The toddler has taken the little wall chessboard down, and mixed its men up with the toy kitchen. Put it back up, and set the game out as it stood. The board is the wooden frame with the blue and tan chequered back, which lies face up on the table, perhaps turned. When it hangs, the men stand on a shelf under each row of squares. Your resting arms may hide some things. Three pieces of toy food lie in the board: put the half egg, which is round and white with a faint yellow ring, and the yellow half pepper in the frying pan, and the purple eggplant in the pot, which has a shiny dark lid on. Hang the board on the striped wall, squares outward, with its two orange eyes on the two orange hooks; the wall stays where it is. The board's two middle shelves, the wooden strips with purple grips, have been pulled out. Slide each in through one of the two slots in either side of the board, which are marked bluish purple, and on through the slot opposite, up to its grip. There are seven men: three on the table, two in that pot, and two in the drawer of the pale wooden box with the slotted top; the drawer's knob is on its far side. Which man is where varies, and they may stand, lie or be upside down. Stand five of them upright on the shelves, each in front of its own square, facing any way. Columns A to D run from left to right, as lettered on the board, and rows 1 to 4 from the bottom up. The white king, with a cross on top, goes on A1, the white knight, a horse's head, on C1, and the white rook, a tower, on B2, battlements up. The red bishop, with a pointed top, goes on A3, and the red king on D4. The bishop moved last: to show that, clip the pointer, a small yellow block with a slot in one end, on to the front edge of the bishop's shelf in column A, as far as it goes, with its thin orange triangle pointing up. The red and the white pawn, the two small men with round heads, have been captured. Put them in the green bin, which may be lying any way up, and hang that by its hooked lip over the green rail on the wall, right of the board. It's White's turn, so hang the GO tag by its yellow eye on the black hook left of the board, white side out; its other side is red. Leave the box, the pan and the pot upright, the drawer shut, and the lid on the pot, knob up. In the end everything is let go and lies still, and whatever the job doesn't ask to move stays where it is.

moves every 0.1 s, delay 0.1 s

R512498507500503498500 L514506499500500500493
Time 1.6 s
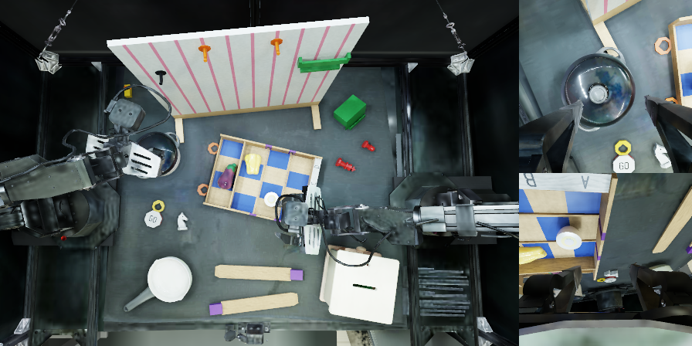C584 R516693242429570497491487401059 L441679283516592537594497467059

R523497515500505496500 L527511498500500500493
R531493521500507496500 L539513497500500499495
R533490523500508496500 L544511497
R531491521500507497500 L542509497
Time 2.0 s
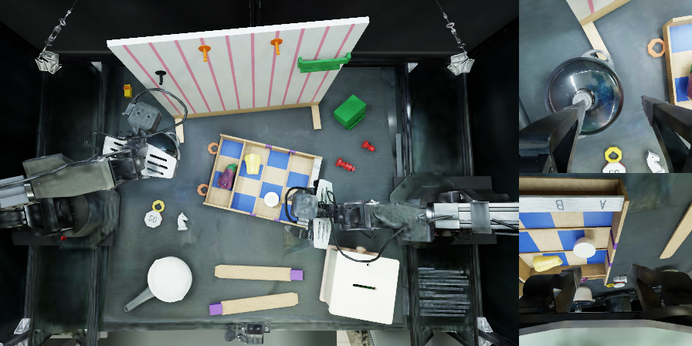C584 R526693248433574502483488402059 L451685283514592536595498468052

R531491520500507496500 L542509497498498499500
R533493521500508496500 L543508497495496500500
R531493520500507496500 L540508497493495500500
R531493520501507496500 L541508496492494500500
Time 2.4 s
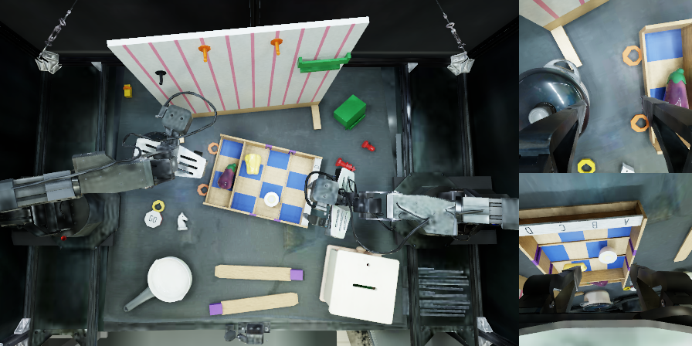C584 R537691255438578508475489404059 L463691282511594532596499471052

R532494521500507495500 L542508496491492500500
R530494519500506496500 L540507496491492500500
R526495517500506496500 L539506497491491500500
R523496514500506497500 L541507498490491500500
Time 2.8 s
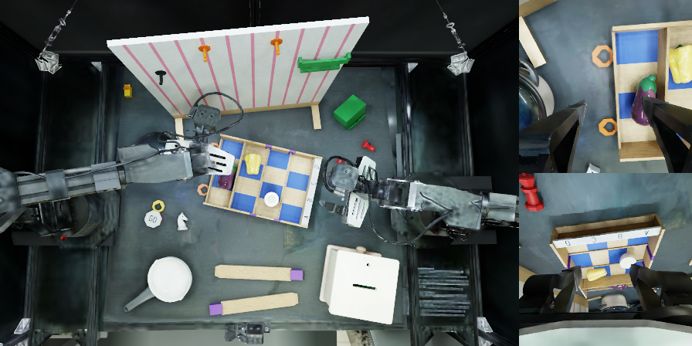C584 R547688262443581513467491406059 L476696280506597522598499478052

R520497511500505497500 L539505499491491500500
R511498508500503498500 L537504499491491500500
R505500504 L535502498492492500500
L532500499493493499500
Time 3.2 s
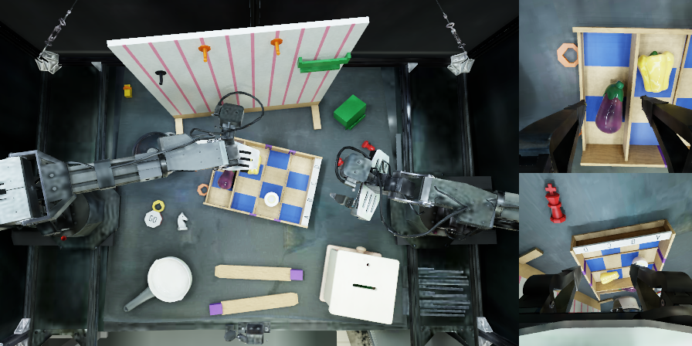C584 R552688265446583515463492408059 L488701280501599511599501487052

L527498500494493499500
L518495501496495498500
L516493501497496498500
L515493501498496498500
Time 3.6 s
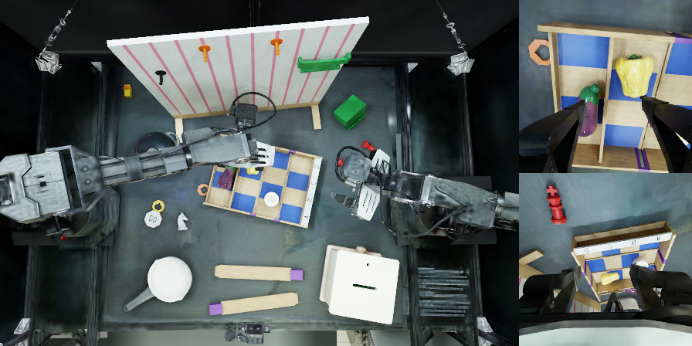C584 R552688265446583515463492408059 L494703279498600505600502492052

L515493501498496498500
L514492501498496497500
L513491502498497497500
L511491501498497497500
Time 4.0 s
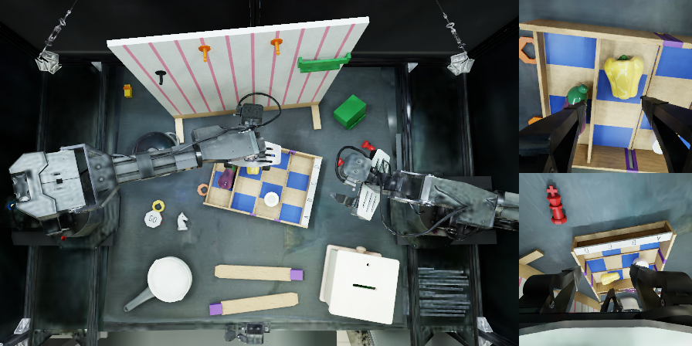C584 R552688265446583515463492408059 L498704279498600502600503494052

L512490502499497497500
L512491502499496498500
L509490502499497498500
L506489501500498497500
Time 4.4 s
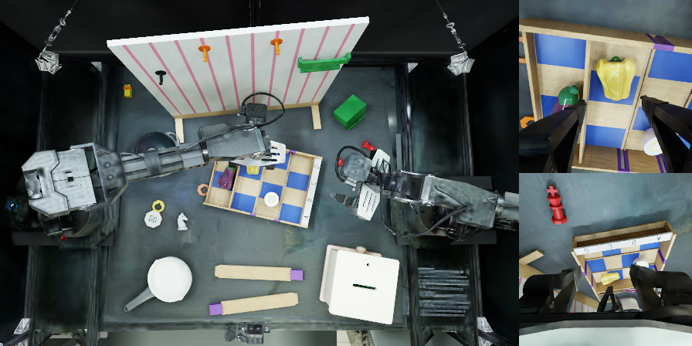C584 R552688265446583515463492408059 L500705278497600500600503496052

L505488502501498497500
L505488503501498497500
L505488502500499497500
L504488503500499497500
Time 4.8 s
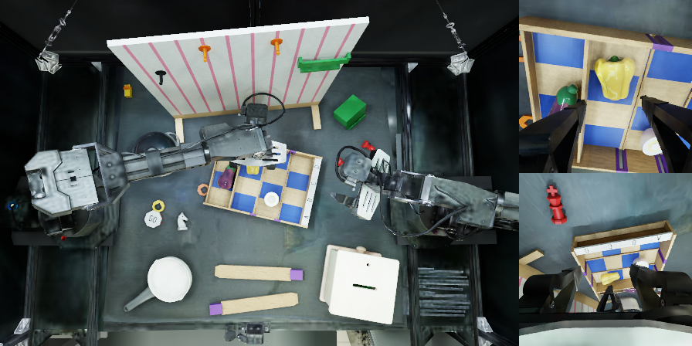C584 R552688265446583515463492408059 L500705279496600500600504497052

L505489502501499497500
L504489503501498497500
L505488502501499496500
L505488502501499496500
L504489502501499497500
L503488502500499497500
L503489502
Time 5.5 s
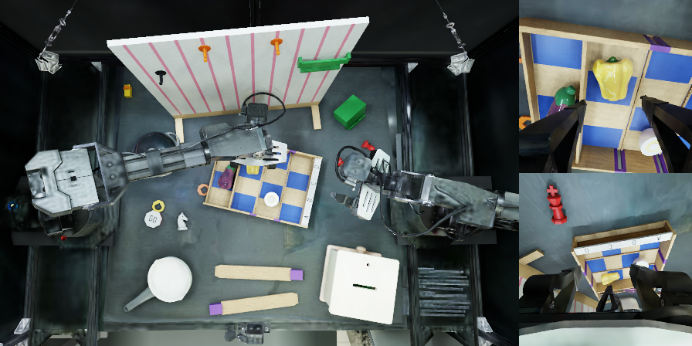C584 R552688265446583515463492408059 L501705279497600500600503497052

L503488502501499497500
L503489502
L504496500
L505503499
L504502499
L503503498
L503503498
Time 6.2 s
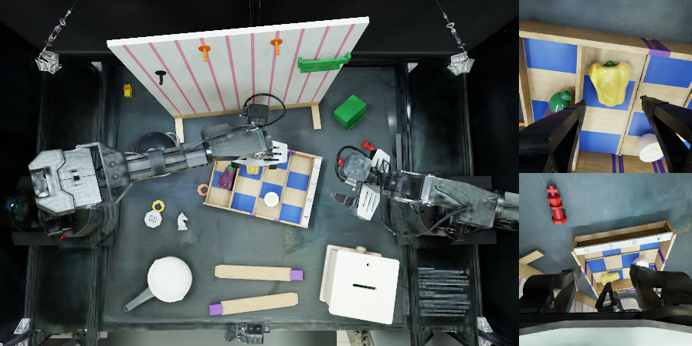C584 R552688265446583515463492408059 L501708279498600500600502497052

L503504497
L503501498
L503499498
L502499498
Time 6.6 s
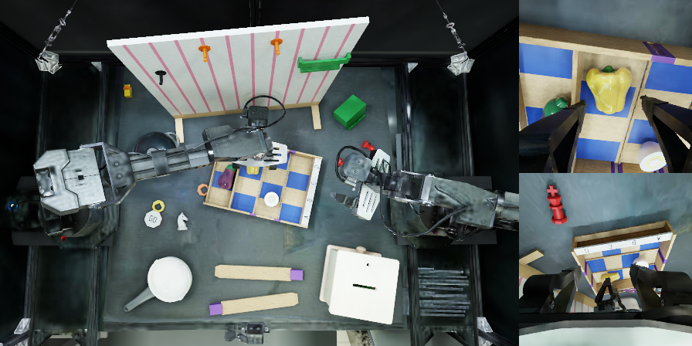C584 R552688265446583515463492408059 L502711279499600500600501497051

L501501499
L500502498
L499503498
hold
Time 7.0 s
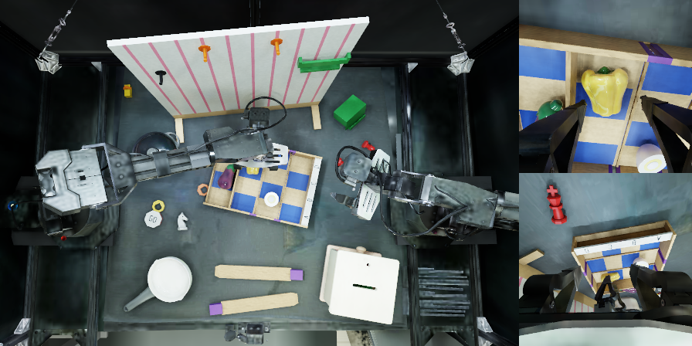C584 R552688265446583515463492408059 L502714278499600500600501497051

L500497499
L501494499
L501494499
L501494499
L501493499
L500495499
L501494499
L501493499
L501493499
L501493500
L501494499
L501494499
L501494499
L501493499
L501494499
L501494499500499499492
L501494499500499499492
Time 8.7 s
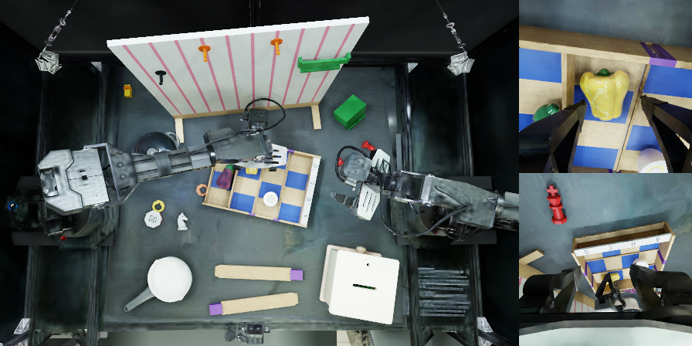C584 R552688265446583515463492408059 L502714278499600500600501497048

L501493499500499499495
L502494499
L502493499
L502493500
L502496499
L502499500
L502500499
L502502499
L501501499500499499460
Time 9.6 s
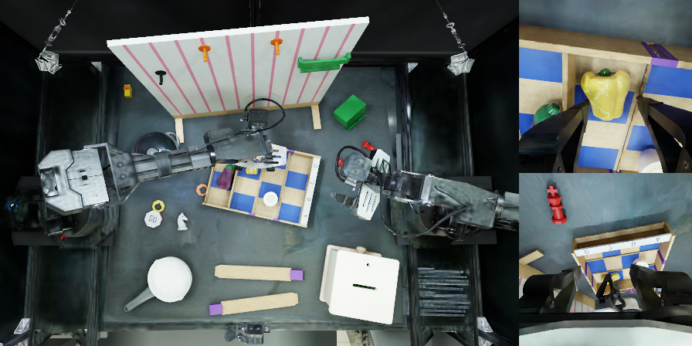C584 R552688265446583515463492408059 L502715278499600500600501497044

L502501500500499499460
L502501499500500499468
L502501499500500499468
L501502499500500499468
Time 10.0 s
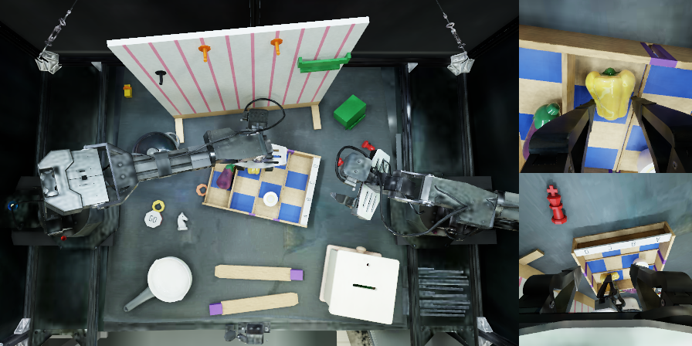C584 R552688265446583515463492408059 L502714278499600500600501497033

L501502499
L502501499
L502501499
L502502499
L502500500
L502501499
L502501499
L502500500
L502501499
L502502499
L502502499
L502501499
L502501499
L502502499
L502501499
L502501499500499499514
L502501499500499499511
L502501499500500499509
L502497499
L502496499
